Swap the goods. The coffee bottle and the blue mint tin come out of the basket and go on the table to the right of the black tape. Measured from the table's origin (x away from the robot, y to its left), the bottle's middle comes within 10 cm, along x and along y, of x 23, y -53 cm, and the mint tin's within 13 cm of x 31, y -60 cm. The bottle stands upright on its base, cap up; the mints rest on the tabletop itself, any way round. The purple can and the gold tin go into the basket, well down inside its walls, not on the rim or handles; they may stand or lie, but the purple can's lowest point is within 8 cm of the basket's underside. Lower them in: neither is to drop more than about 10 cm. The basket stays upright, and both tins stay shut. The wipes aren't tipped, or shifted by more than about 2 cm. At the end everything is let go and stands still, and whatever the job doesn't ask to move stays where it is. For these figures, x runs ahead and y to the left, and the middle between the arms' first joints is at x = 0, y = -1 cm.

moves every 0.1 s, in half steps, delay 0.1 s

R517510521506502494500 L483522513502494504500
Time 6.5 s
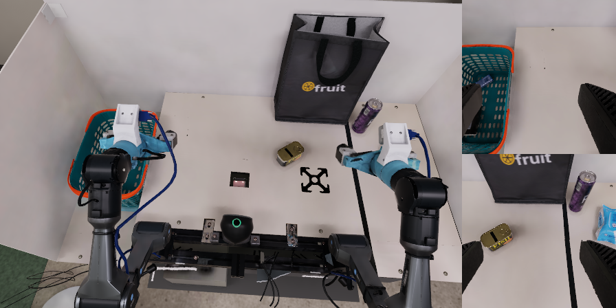C560 R588662351504564577600499496096 L446661361506564577600500492096

R534520542511504489500 L463544524504488508500
R560536569509502485500 L436580536497484512500
R573544586505500484500 L418600543489482515500
R582552595501492488500 L412612541480486509500
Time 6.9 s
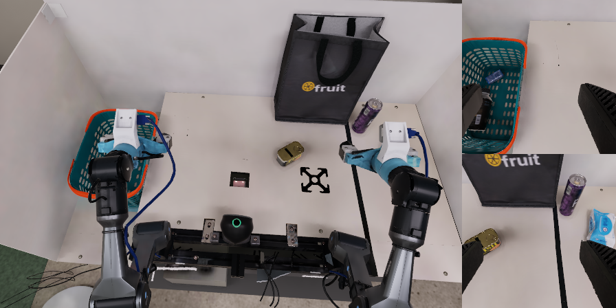C560 R596668359510562578599492493096 L436673365494567574600507502096

R586558597498486492500 L410620541472488506500
R590560597498480496500 L408624539468492502492
R590560597500474498500 L406626537468496498492
R592562597502470500500 L404628536470500496491
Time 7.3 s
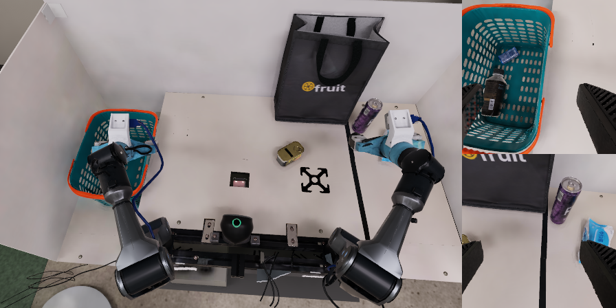C560 R610680374503565576600491503096 L421694370489580559599510506089

R594558599506466500500 L402630536470502494495
R596552601514462497500 L402634536471506490500
R592552599518458495500 L402630536473508490500
R584550593522454495500 L404618538479510491500
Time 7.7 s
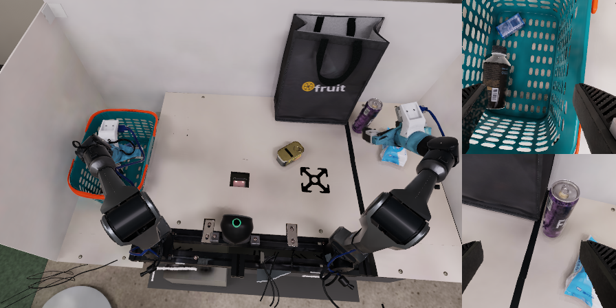C560 R627692391488563577597491522096 L406719374497591541600503502084

R575546588524454497500 L406608539484510493500
R556534569524458501500 L422586533490508497500
R541522552522462503500 L437566528494506496500
R520506527516474503500 L463534518
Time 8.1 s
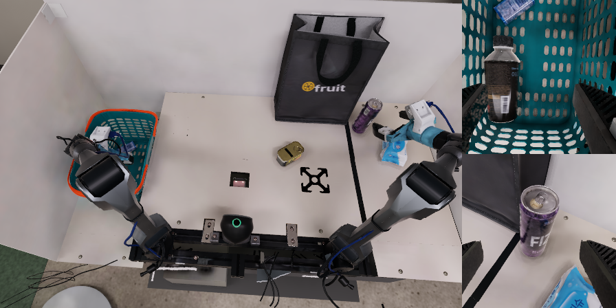C560 R638701404470555578589487543096 L393736378503595531600498496084

R505496512510486501500 L481512513
R498490502506494502500 L491500511
R498490502506496502500 L492496508
R498490502 L492498508
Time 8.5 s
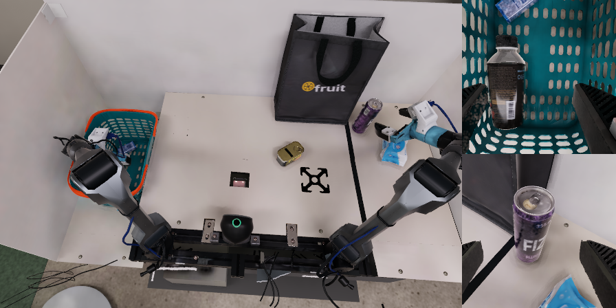C560 R639702405466553578587486547096 L392738379503595531600498495084

R498492500 L494498508
R500492500 L494498508
R500492500 L494496508
R500492500 L494498508
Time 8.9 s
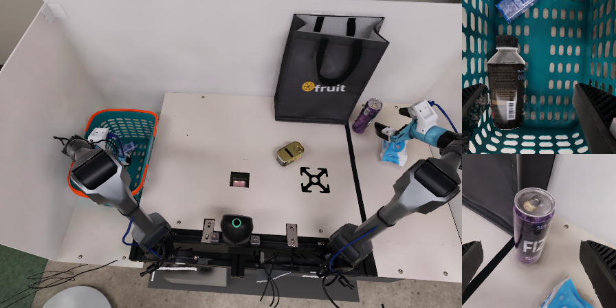C560 R639702405466552578587486547096 L392738379503595531600498495084

R500492500 L494498508
R500492500 L494498508
R498494500 L494498508
L494496508
L494496506
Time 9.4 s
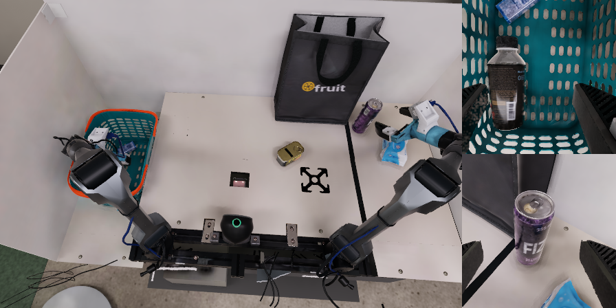C560 R639701405465551579587486548096 L392738380503595531600498496084

L496498504
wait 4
R502500502498504496500 L494508500492498506500
R504498506496508494500 L492518500483496513500
R505498512494510494500 L490532501473492522500
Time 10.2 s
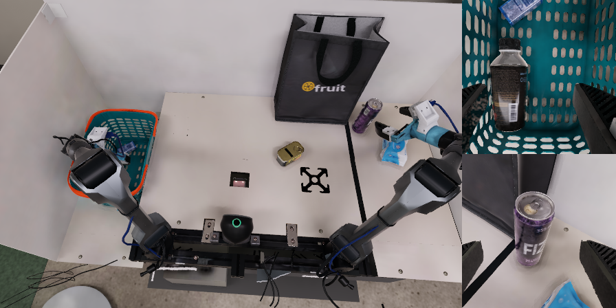C560 R640701405466551579587485547096 L390739380501596529600500497084

R505496514492512494500 L490542503466492530500
R497498518490506497500 L486550501462492534500
R495498520488504499500 L480552501462492538500
R490504527486500501500 L474556501466494540500
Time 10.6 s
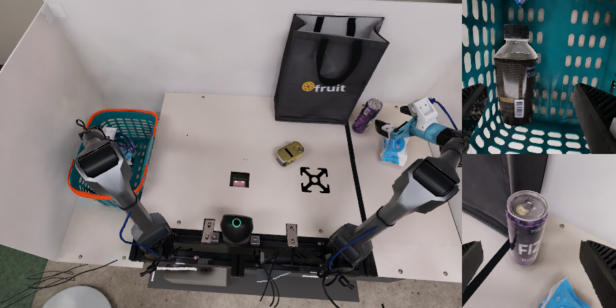C560 R640700407469554579589486544096 L389746380486598511599514498084

R486516531484498505500 L470560502470494542500
R476532537481494511500 L466566500476496535500
R468542544479492515500 L462572498482498531500
R465548546481494513500 L462566498489500519500
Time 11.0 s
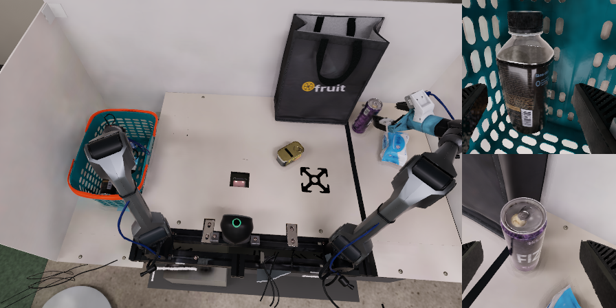C560 R638702413466558574588493546096 L385757380466594494594534496084

R465548546482496509500 L466560500497500510500
R470540538488498503500 L474546503
R480530531494500498500 L476536503
R491518521498502496460 L482520499502500504460
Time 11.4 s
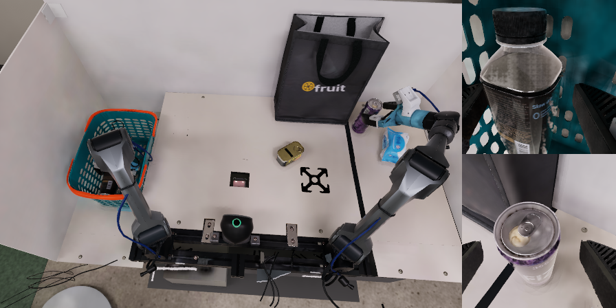C560 R632710419459561568587503549096 L381768380462592491592538494084

R501510514498504496460 L486506499500498502460
R502504508498502496460 L492500498500498502460
R502502506500502496460 L496500498500500502460
R500502506500502496460 L498500498500500502460
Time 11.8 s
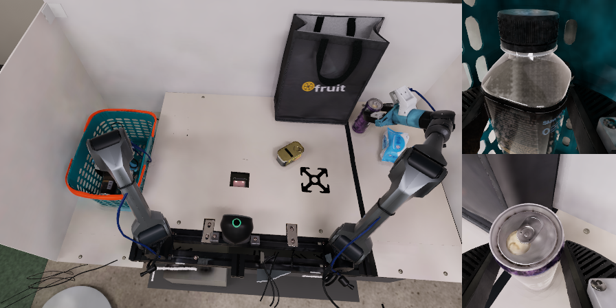C560 R632711421460562568587503549055 L379769380461592491592539494069

R500502506500502496460 L498500496
R500502506498502496460 L498500496
R508488494 L504476498
R513474481 L508452498
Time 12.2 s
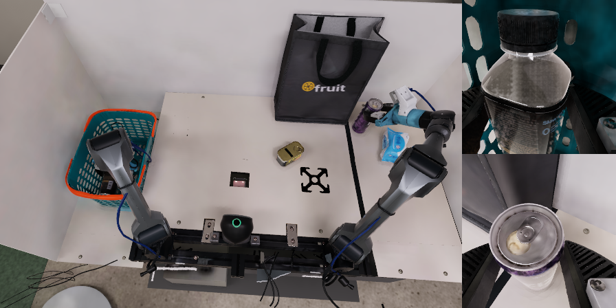C560 R632711421460562568587503549055 L379769380461592492592539494069

R520456467508500494490 L516422499
R528438456515500489490 L522400497
R529432454523502485490 L526400495
R524436459527500484490 L526406495
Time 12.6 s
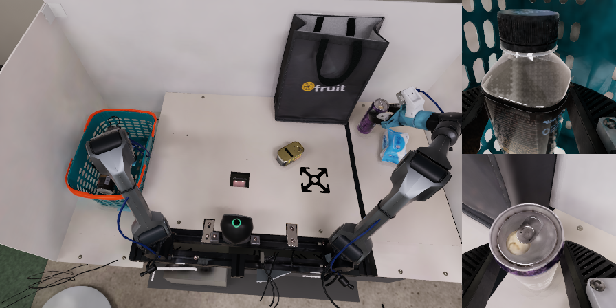C560 R636704415463559571588497548055 L381756381460592493592539496069

R511456475519500489490 L518436495
R503474488510500493490 L510464495
R498486496 L506484496
R498490498 L504490498
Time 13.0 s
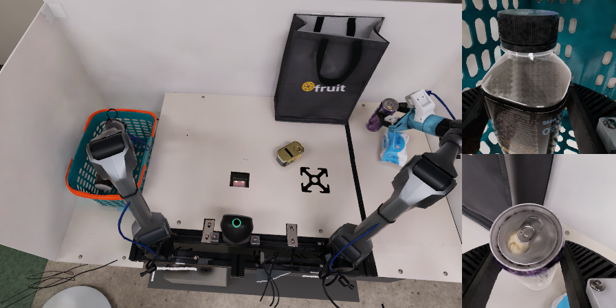C560 R638700412465555575587490548055 L382749381460592492592539495069

R498492498 L504490498
R498492498 L504490498
R498492498 L504490498
R498492498 L504490498
R498490498 L504490498
R498492500 L502490500
R498494500 L502492500
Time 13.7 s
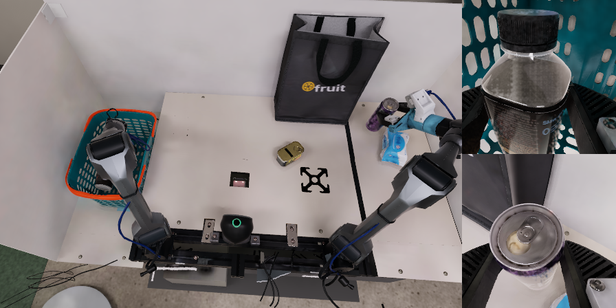C560 R637699412465555576587490548055 L383749381460591491592539495069

L500496500
hold
hold
hold
hold
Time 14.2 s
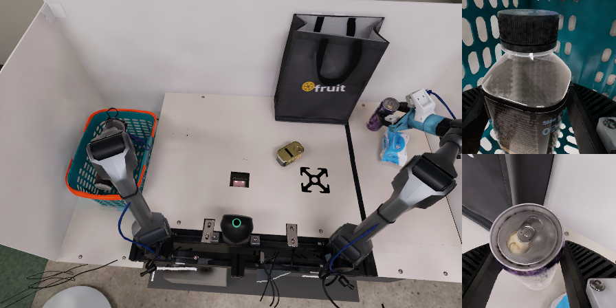C560 R637699412465555576587489548055 L383748381460591492592539495069

hold
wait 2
R477500477490504497490 L511478513506512500490
R455498456477508491490 L520458529512526499490
R418494439467510488490 L537434548520544503490
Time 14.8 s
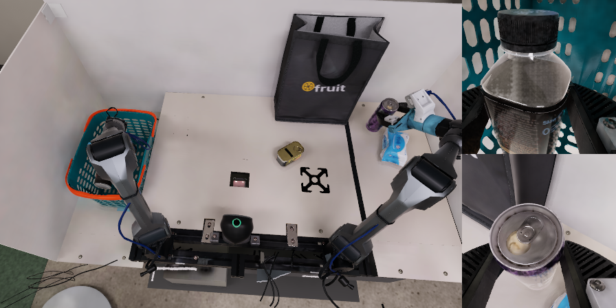C560 R634698408467558574588490547055 L384744382460591495591540492069

R390492432461512486490 L550422561526556504490
R370490435463512488490 L560416573531564508490
R366490442467512490490 L567414578531566512490
R367490452475510489490 L573420578533566516490
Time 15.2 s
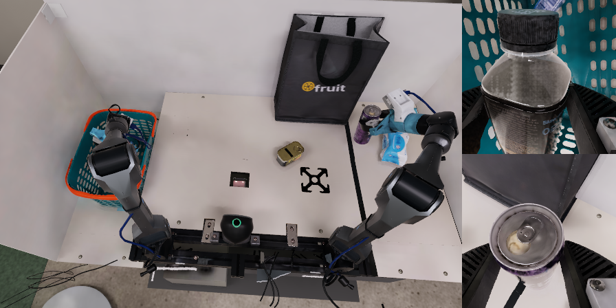C560 R612694397474574561589494545055 L392730393459588523583547469069

R365490458479510489490 L579426578533564518490
R362492464485506491490 L585428579537562520490
R360490468489506491490 L589428579539562520490
R358490472494504492490 L597430579541558516490
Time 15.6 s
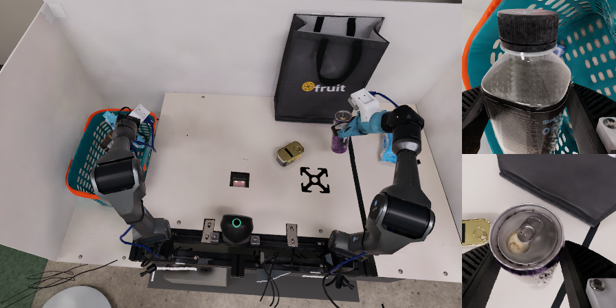C560 R589693390477581554589495545055 L403719403463579549567559455069

R356488474498504494490 L603432578543556512490
R355490478502502496490 L610438574542550504490
R355490482506502498490 L618444571544546495490
R353492486510502499490 L624452565541542482490
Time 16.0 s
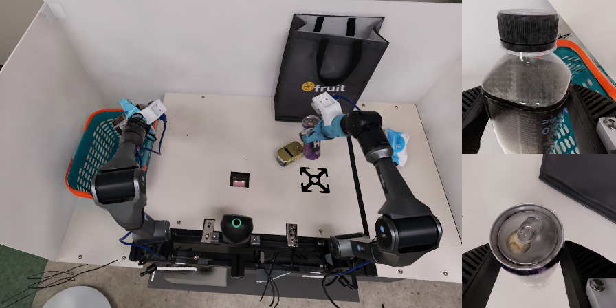C560 R563691384479584550588494546055 L419709415476563574548574452069

R351492491512504501490 L630458561540540470490
R347496495514504503490 L633468554533534454490
R346498499516504505490 L633480550529532442490
R350498501519506509490 L629494543518526431490
